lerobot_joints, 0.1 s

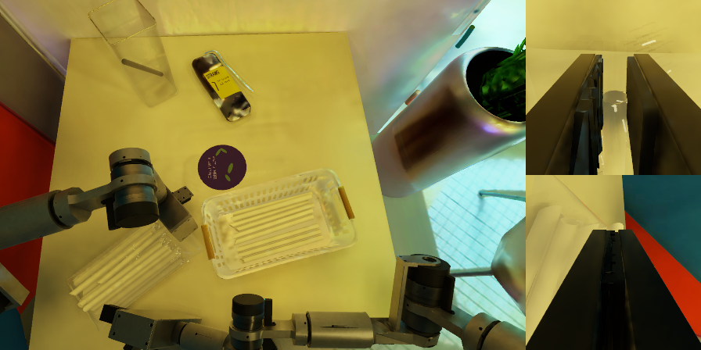R joints 134 -112 -145 -68 11 27 -70, 162 233 65, 24 88 -41, 11 40 91, 0. L joints 32 95 -39 -77 -51 101 -28, 340 109 54, -6 1 -100, -79 -61 4, 11. Camera 190 -35 750, 32 -8 -94, -9 -99 5
{"right_j1.pos": 134.2, "right_j2.pos": -111.5, "right_j3.pos": -145.5, "right_j4.pos": -68.0, "right_j5.pos": 10.7, "right_j6.pos": 27.2, "right_j7.pos": -70.5, "right_grip.pos": 0, "left_j1.pos": 31.9, "left_j2.pos": 95.3, "left_j3.pos": -39.4, "left_j4.pos": -76.9, "left_j5.pos": -50.7, "left_j6.pos": 100.8, "left_j7.pos": -27.7, "left_grip.pos": 15}

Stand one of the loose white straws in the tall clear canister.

{"right_j1.pos": 134.6, "right_j2.pos": -111.6, "right_j3.pos": -145.2, "right_j4.pos": -68.1, "right_j5.pos": 11.4, "right_j6.pos": 28.8, "right_j7.pos": -70.6, "right_grip.pos": 0, "left_j1.pos": 28.0, "left_j2.pos": 97.6, "left_j3.pos": -40.1, "left_j4.pos": -69.5, "left_j5.pos": -51.7, "left_j6.pos": 97.9, "left_j7.pos": -25.7, "left_grip.pos": 12}
